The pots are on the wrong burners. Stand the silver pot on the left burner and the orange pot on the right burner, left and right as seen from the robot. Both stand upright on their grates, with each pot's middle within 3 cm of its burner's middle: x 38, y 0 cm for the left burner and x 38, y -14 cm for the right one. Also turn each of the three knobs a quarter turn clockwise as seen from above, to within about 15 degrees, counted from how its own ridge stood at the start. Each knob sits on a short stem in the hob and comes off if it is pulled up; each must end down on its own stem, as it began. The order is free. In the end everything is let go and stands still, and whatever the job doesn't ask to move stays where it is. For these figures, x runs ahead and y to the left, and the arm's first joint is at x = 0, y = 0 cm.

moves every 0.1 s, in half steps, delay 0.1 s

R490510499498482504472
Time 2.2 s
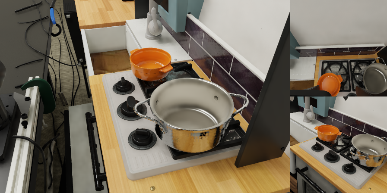C537 R504529366573567518522502402074

R480520499494462506472
R468538499489430512486
R458558501485408517507
R458568508481388515500
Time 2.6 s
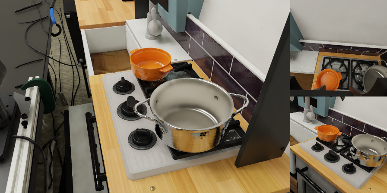C537 R501531364566570527539500408047

R463572516480378513500
R470570517478374507500
R480558513482374497500
R489546509485382488500
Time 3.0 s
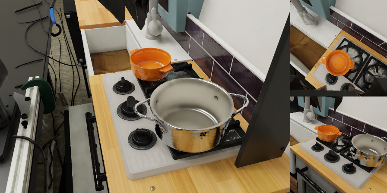C537 R490544364528582549586501449045

R493544504488390484500
R508536505489410483500
R518530505492428484500
R518518505495454489500
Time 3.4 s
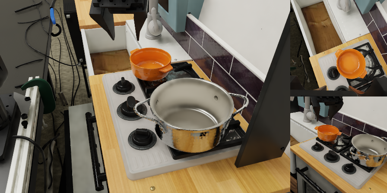C537 R489550364508585553600494494045

R508512505498472494500
R502508503500486500500
R498508504499492503500
R497508502500496504500
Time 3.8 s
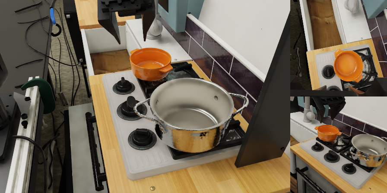C537 R491551363507585552599490504045

R495510503502496506500
R495508503502498506500
R498506504
hold
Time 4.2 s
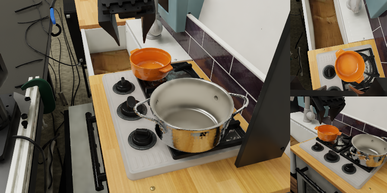C537 R490552363504585552600492505045

hold
hold
R490524511
R481548519
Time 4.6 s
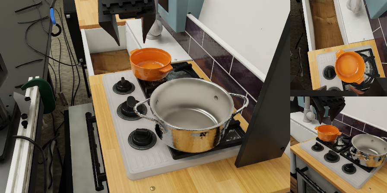C537 R491552364504585553599491506045

R473576532
R464588537499502506500
R472576534499504506500
R476564525497506507500
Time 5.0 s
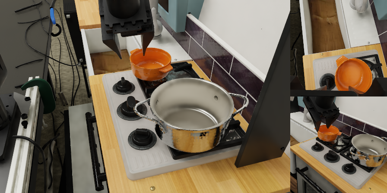C537 R489565371503584554599490509045

R484546515496508505500
R487540509496508505500
R493534504496508505500
R499532503494506506500
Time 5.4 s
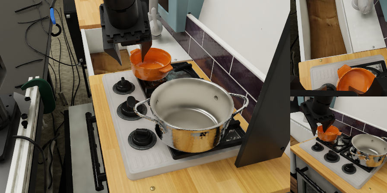C537 R489569374505584555599489508045

R497528499494506506500
R492524495494504506500
R493516493495504503500
R493516493495504503500
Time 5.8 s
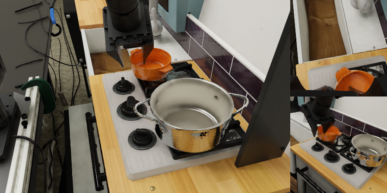C537 R490570375504584554599491507045

R493516493495504503500
R493516493495504503500
R491516494496504505500
R491512496
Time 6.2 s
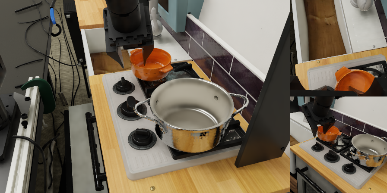C537 R490572375504585553599491506045

R494508499
R497504499
hold
hold
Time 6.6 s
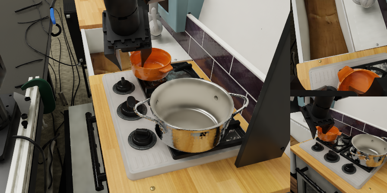C537 R489572375504585552600493505045

hold
R500500500500498500460
R500500500500498500460
R500500500500498500469
R500498500502498499491
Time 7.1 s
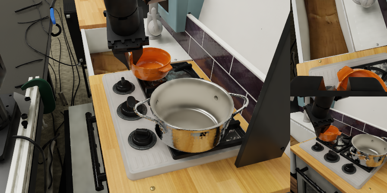C537 R489573375504585552600493505004

hold
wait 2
R507484503
R513468506
R507458503
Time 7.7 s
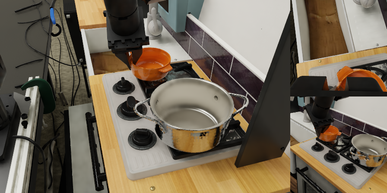C537 R488572374502585552600494506004

R506452501
R508458502503500493496
R512462504504500491496
R518464505504500488496
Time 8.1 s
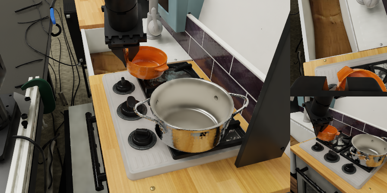C537 R487570374499586551600498506004

R518466505504502488496
R518466505504502488496
R518466505502500489496
R515470505504500491496
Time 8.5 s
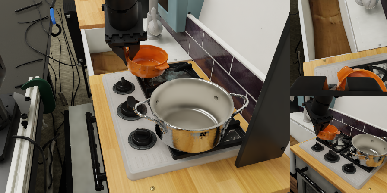C537 R488568374501586552600495506004

R508482502501502494496
R500494500
hold
hold
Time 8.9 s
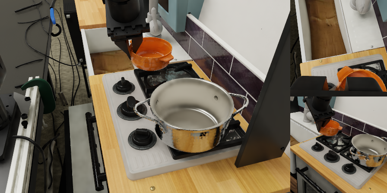C537 R489566375504585552600492506004

hold
R507476503
R516452506
R528426529501498497496
R534418549501494497496
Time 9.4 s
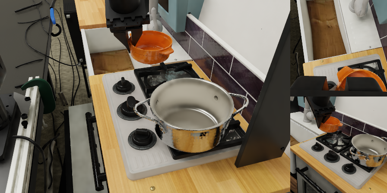C537 R491557375505585553599491505004

R520478575499490503496
R508538590498490504496
R503588598495490510496
R504610595493492514496
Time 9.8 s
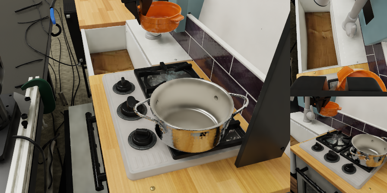C537 R495552391505583556598485513004

R500626567489496516496
R495632541488500515496
R490616514490502514496
R488602500489502512496
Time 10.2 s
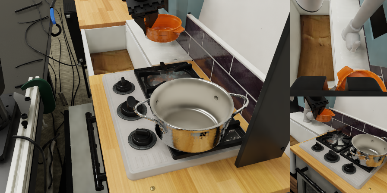C537 R497567402502583556598487516004

R488582496490502511496
R490572495492500510496
R493564500492500510496
R497560502492500510496
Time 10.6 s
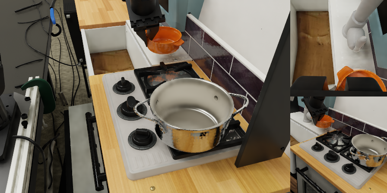C537 R498573403501583555598488515004

R496552500491500508496
R493542500493498507496
R494532499493498504496
R494530499495498503496
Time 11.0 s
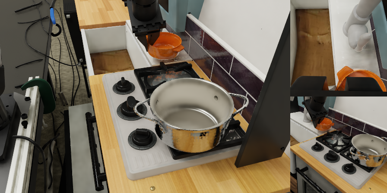C537 R498576403500584554598490515004

R494530499495498503539
R494530499495498503539
R493528497496500505532
R492522495496500505510
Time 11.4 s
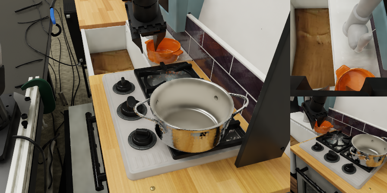C537 R499578404499584554598491516045

R491516494
R492510495
R496506498
hold
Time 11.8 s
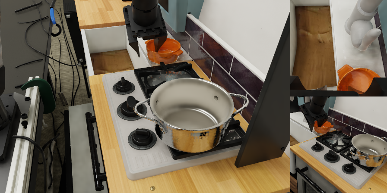C537 R498579403498585553598492516043

hold
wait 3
R510470508
R519442514
R526388519
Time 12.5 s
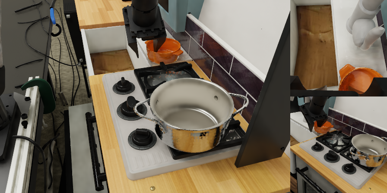C537 R496578402494586550599497516043

R536344522505500490500
R510372467492500488479
R484420413481498489479
R456472360467496493493
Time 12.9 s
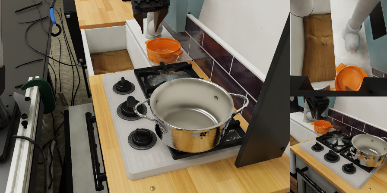C537 R495562400492589546599500517014

R451492334460496490508
R455502337459494488500
R458506349460492490500
R478500384469492489500
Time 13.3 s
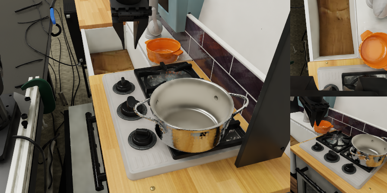C537 R486564376491596527598504518022

R492496410475492490500
R503490446485494491500
R503486467493496493500
R501482480497498492500
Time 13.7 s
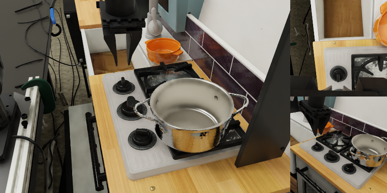C537 R485566367492598516598504521022

R499482484
R498482485
R497482488
R499486491
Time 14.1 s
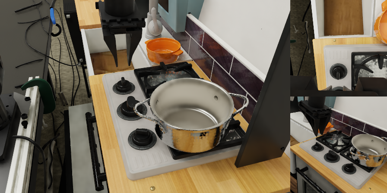C537 R485565366494599516598502522022

R500492496
hold
hold
hold
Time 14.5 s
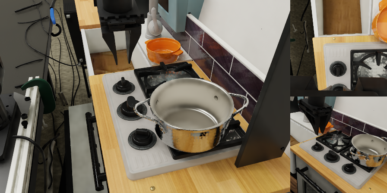C537 R485564365495599516598501522022

hold
R491522501
R481544500
R483552504
R493546507
R502532511
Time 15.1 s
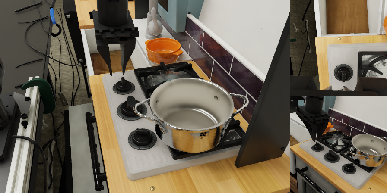C537 R482572364494599515598503522022

R504526510
R510520512
R516518514
R513516513
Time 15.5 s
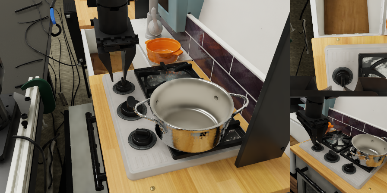C537 R483574364496599516598501522022

R509514511
R508510512
R508508512
R508508512
R508510512
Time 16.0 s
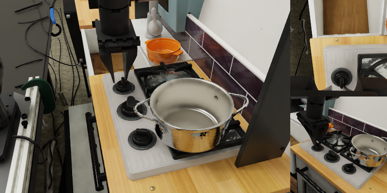C537 R483575364495599516598502521022

R506506510
R505502508
R505498504
R505496504
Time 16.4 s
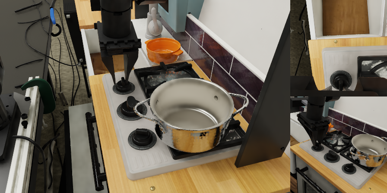C537 R483576365494599515598503521022

R507496503
R507496503
R507496503
R504496502
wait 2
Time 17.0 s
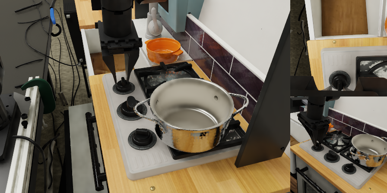C537 R484576365495599516598502521022

hold
R500500500500500500477
R500500500500500500477
R497500499499500503492
R494500499499500503495
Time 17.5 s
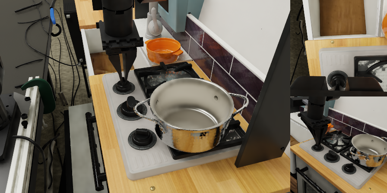C537 R485576366496599516598501521005

R496500500499500503495
R497500499501500502495
R498504501501518502495
R498506501501536502495
R494506499501566502495
R494508499501588502495
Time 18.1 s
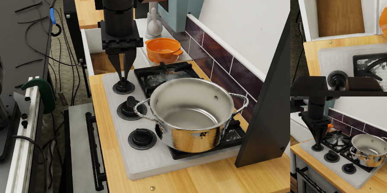C537 R485576366498599516600501508005

R494508499501606502495
R494508499501616502495
R494508499502620503495
R494508499504622502495
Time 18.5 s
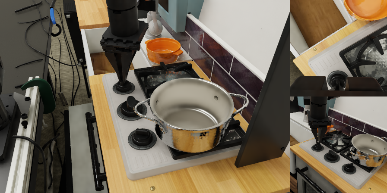C537 R485576367506599513591500458005

R494506502504622502495
R494506502504622502495
R496506500503612501495
R496504500503604501495
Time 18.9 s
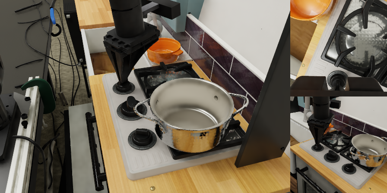C537 R487576367513599507554499416005

R496504500504584502495
R497502499504566502495
R497502499504544502495
R497502499503526501495
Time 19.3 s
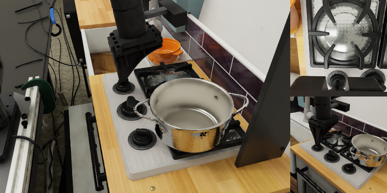C537 R487576367516599502523498403005

R497502499503516501518
R497502499504510502518
R497502499504508502516
R496502498504506502500
